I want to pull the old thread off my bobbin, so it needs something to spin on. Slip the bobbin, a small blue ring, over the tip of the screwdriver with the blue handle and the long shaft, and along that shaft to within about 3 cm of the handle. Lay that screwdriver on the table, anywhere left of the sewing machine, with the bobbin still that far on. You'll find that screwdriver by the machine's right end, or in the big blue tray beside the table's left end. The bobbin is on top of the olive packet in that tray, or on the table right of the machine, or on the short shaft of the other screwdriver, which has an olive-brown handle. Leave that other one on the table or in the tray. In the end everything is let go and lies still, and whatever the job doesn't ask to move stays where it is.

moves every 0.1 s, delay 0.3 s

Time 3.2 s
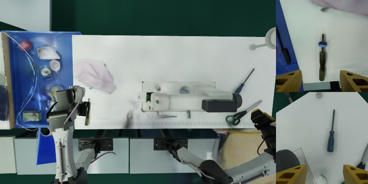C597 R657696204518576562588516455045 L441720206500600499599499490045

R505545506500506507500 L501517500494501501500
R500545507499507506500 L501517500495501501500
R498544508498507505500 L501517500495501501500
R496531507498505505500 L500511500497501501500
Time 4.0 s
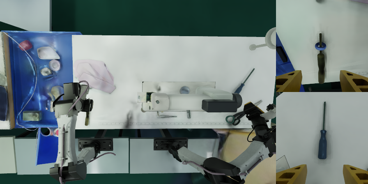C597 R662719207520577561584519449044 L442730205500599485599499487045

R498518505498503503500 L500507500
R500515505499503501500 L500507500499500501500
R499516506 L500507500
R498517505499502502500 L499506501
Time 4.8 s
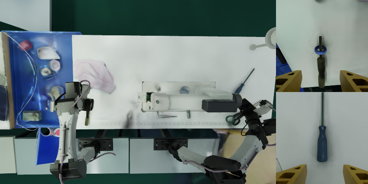C597 R661729209521578559581519445044 L442734205499599484599499487045

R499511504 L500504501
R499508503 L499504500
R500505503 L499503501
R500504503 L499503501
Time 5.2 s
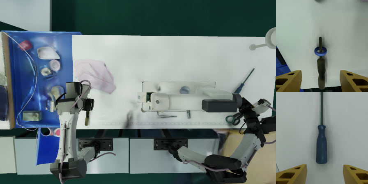C597 R661732210521578559581519445044 L442735205499599484599499487045

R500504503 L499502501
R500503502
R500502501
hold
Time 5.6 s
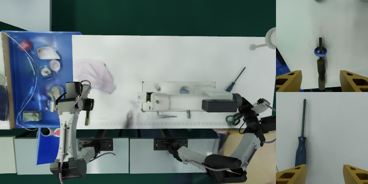C597 R661733210521578558581520445044 L442736205499599484599499487045

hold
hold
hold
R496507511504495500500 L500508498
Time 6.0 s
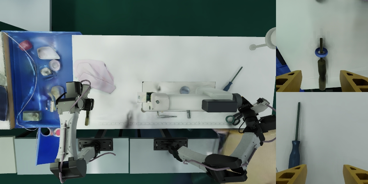C597 R661734211521579558580520444044 L442736205499599484599499487045

R493514522509490500500 L500516496
R486521530512486501500 L500519492
R481524533513483503500 L500518492
R478521533513482502500 L499515494
R476518532514482502500 L499513495
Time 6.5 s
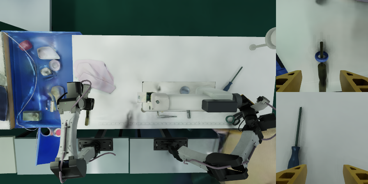C597 R662736215521575563583520448044 L442739204498599485599500487045

R470512522511487502500 L499511495
R467509511508493503500 L499510496
R474502504505496503500 L499506497
R480496501503499503500 L499506497
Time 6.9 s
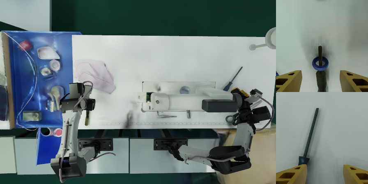C597 R657744225512566574589526463044 L442745203498599484599500487045

R482494498 L499508497
R485494497 L499506497
R488496496499501500500 L499506497
R491497495 L499506498
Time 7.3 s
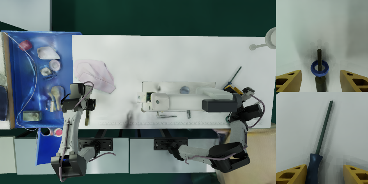C597 R650748228507563578590530468044 L442747202498599484599500487045

R493498494498502499500 L499507498
R496496495 L499505497
R495498495497501499500 L499504498
R494500494497501500500 L499504499
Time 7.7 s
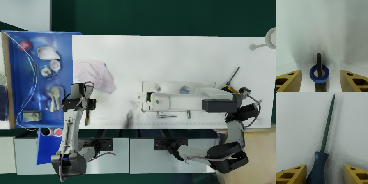C597 R646749227506563578590531468044 L442749202498599484599500487045

R492502493497501500500 L499505499
R491503493496501500500 L499505498
R492503493496501500500 L499503498
R494503494497501501500 L499502498
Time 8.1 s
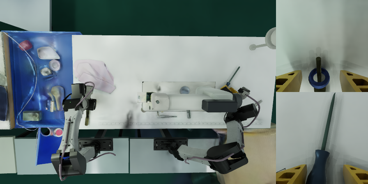C597 R645749227507564577590529467044 L442751202498599484599500487045

R494503494497500501500
R494503494
R494502494
R494503494
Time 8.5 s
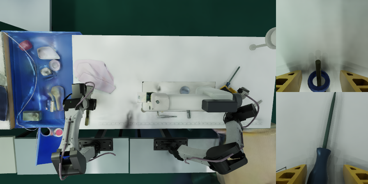C597 R645750227508564576590528467044 L442752202498599484599500487045

R495502495
R497501497
R499501498
R499501498
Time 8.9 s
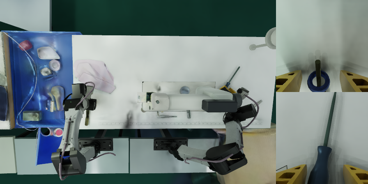C597 R644750226508565576590528466044 L442752201498599484599499487045

hold
R499501499
R500501499500500500460 L500500500499500500471
R500501499500501500460 L500500500499500500471
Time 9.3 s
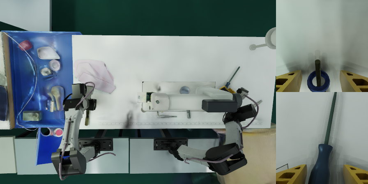C597 R644750226508565575590528466044 L442752201498599484599499486045

R500499501501500500475 L500499500500500500486
R500499501501500500476 L500499501500500500493
R501499501501500500476 L500499501500500500493
L500499501500500500493
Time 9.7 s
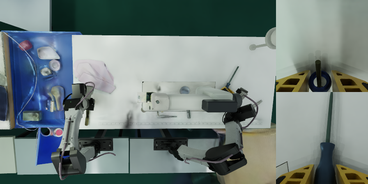C597 R643750225508566574589528465025 L442752201498599483599499486024

hold
L500499502
L500499502
L500499502
L500499502
L500499502
L500499502
L500499502
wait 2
R505495503502500500490 L499494514502500500490
R509491505504500500490 L499489526504500500490
R514488507505500500490 L500490530504500500490
R519484509506499500490 L502494525
R528480511506499500490 L504496519
R537477510506499499490 L505495516
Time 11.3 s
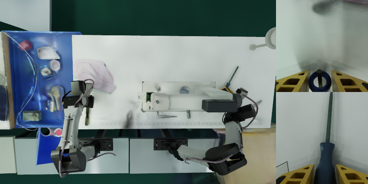C597 R643750225508566574589529465025 L441751207498599486599500486024

R542470508506499497490 L505487514
R543465508507499496490 L505480511502499500490
R536466507507498495490 L505486505501499500490
R528470507506497495490 L505494500
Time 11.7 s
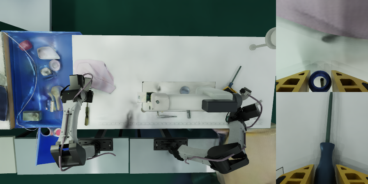C597 R648749226506567574588532464025 L441749214498599486599500486024

R520476506505497496490 L505499496499499500490
R518478506506497496490 L505500495
R518479506506497496490 L505501493
R519479505505497496490 L505502492498499500490
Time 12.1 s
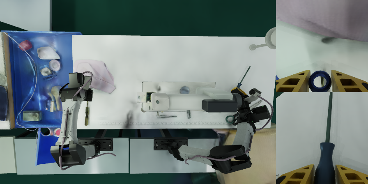C597 R656743226507566575587532464025 L441746215498599486599500486024

R519478505505498496490 L505503491
R517479505506498495490 L504503490
R515481505506498496490 L504504490497499499490
R513483505505498496490 L504503490497499499490
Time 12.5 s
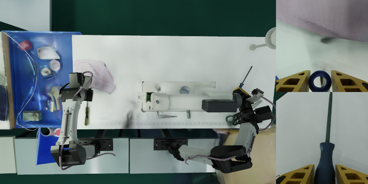C597 R658742226506566575588533464025 L441746215498599486599500486024

R513483506505498496490 L504503491
R513483506505498496490 L504503492
R513483506505498496490 L505503491
R510486504504498497490 L504502492
R505492502503498498490 L503501494
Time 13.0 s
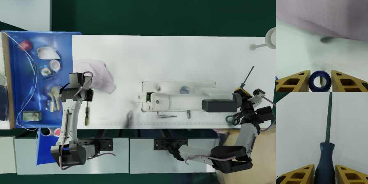C597 R659740226506565575588532465025 L441746215498599486599500486024

R501498501 L502499498
hold
hold
hold
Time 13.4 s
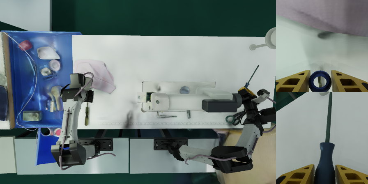C597 R662737227507562578589531467025 L442747213498599483599500486024

hold
hold
hold
hold
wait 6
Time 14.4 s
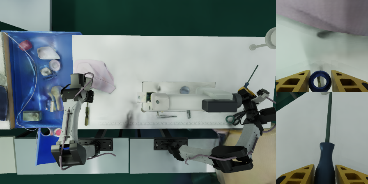C597 R662737227506562578589531468025 L442747213498599483599500487024

hold
R502478502501497499490 L500487501
R502456503503494499490 L500474502501499500490
R502443505505492497490 L500471507504496499490
R500441505507491495490 L498473516509493498490
R496444504507491495490 L498479514509492496490
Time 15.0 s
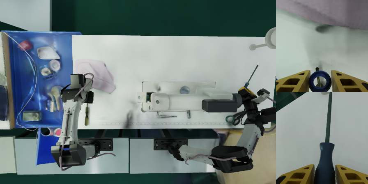C597 R662735227505563578589532469025 L442746210498598480599499487024

R492443504507490495490 L498485511507491495490
R490440503508490495490 L497489510507490495490
R489440503508489494490 L496491510507490495490
R485440502508489494490 L497492509507490495490
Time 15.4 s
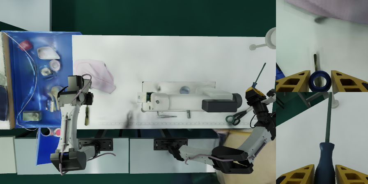C597 R663721228499560580591533476025 L443739211501599484600497491024

R482441503508488493490 L497495507506489495490
R480444503508489494490 L497497506506489495490
R475447503508488494490 L497500503505489494490
R469450503508487495490 L497500502505489494490
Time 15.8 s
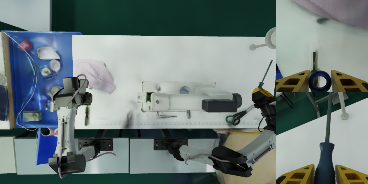C597 R661706229492556582594532486025 L443736212507599488600493499024

R467452502508487495490 L497500502505490494490
R462453503508486494490 L498500502505490494490
R456454504508486493490 L497500503505490494490
R452455504508486493490 L497500503505490494490
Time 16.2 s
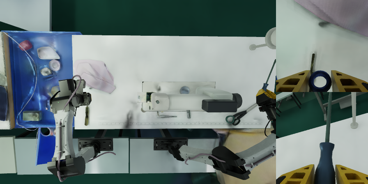C597 R656694229486553584595531497025 L443736212513599494599487509024

R448455502508486493490 L497500502505490494490
R446456500508486493490 L497500502505489494490
R446459499508486493490 L497500502504489494490
R444467497507486494490 L497500502504489494490
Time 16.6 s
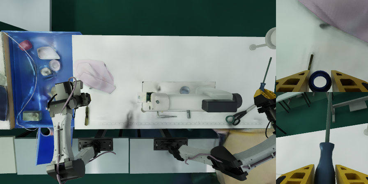C597 R646686230477550583595529509025 L442736212518598500597482517024

R442475496505487495490 L497499502505490494490
R442481496504487497490 L496499502505490494490
R442485495503488498490 L496498502505490494490
R442488494503488498490 L496499502505490494490
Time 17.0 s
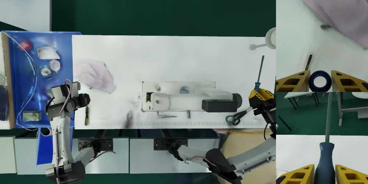C597 R633677231470547583595521522025 L442736212523597506594476526024

R443489494502489498490 L496499502504490494490
R444490494503489498490 L496498502504490494490
R444492493503489498490 L495497501505490494490
R445494492502489498490 L495496501505490494490
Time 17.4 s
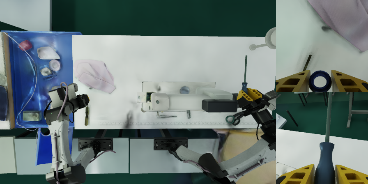C597 R617674231462547580593518533025 L441735212527596513590471533024

R445495492501489498490 L494496501505490494490
R446497492501489497490 L494495501505490494490
R448499492501490497490 L494496500505490494490
R449501491500490497490 L494495500505490494490
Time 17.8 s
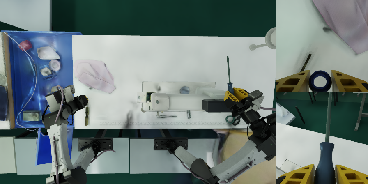C597 R602672231455547576589515544025 L440734211530594519585465540024

R449502490499491498490 L494494501505490493490
R450503490498491498490 L494494501505491493490
R450504490497491498490 L494494501505491493490
R451504490497491498490 L494494501505491494490
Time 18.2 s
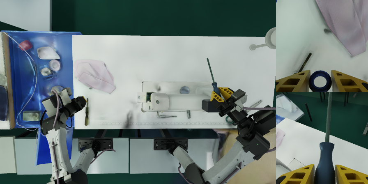C597 R586671231447547571583510555025 L438732210532591526579459546024

R452505489497492498490 L494494501505490494490
R453505488497492498490 L494494502505490494490
R452504488496491498490 L495495502505490493490
R454504488496491498490 L496496503505491493490
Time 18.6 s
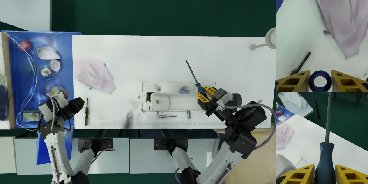C597 R571672231440548564576507565025 L437730210534588533572453551024

R454506489496491497490 L497498503505491493490
R455506489497491497490 L497498503505490493490
R455506488497491497490 L497498503504490493490
R456507487496490497490 L497498503504490493490
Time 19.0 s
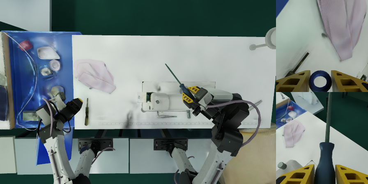C597 R555672230434551556567506574025 L436729210535585540564447555024

R456508487496489497490 L496498503504490493490
R457508488496489497490 L496498502504490493490
R458510491496489496490 L496498501504490493490
R458512494496489496490 L495497500504490493490
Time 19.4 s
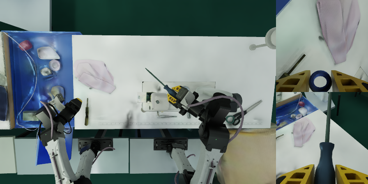C597 R540673229429553546556504583025 L435728210535581547556442559024

R460513495497489496490 L495497499504491493490
R460514494497488496490 L493496499505491493490
R460514495498487496490 L493495499505491493490
R460514495499487496490 L493495498505491493490
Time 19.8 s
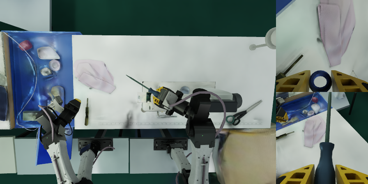C597 R525676226424556533543505590025 L434727210534577553547437561024

R461518493500486496490 L493494498505491493490
R461520493500486496490 L492494497505491493490
R462520494500486497490 L491493496505491493490
R463523494501486497490 L490493496505491493490
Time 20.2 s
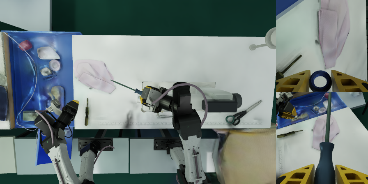C597 R512681225422559520529507595025 L433726209533573560538432563024

R464524494501486497490 L490492496505492493490
R465525493501486497490 L490492496505492493490
R466526493501486498490 L491492495505492493490
R467528493501486498490 L491492495505492493490
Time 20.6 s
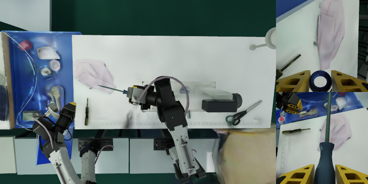C597 R499689224422562507515508599025 L430724207530569566528427563024

R468528493501486498490 L491492495505492493490
R468529492501486499490 L490492495505492493490
R468530492502486499490 L490492495505492493490
R469530491501487500490 L491492495505492493490
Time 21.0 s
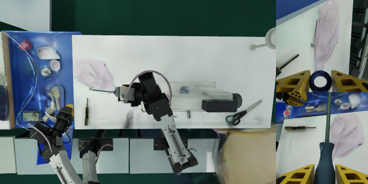C597 R489698223423564495501509600025 L427721205528564571518424562024

R470531491501487500490 L492493496505492493490
R471531491500487500490 L492493497505492493490
R472529491500487500490 L492494499505493494490
R479519491500490501490 L494496500504495495490
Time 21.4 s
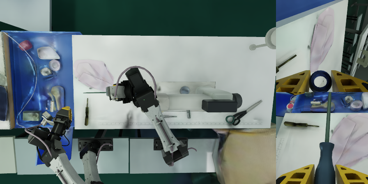C597 R479709223426565486488508599025 L424718203524560576508421560024

R483515490500492501490 L497499503504496495490
R485512491500493502490 L499500505503496496490
R484512492500493502490 L500501505502496495490
R486514491499493501490 L501501505501497495490
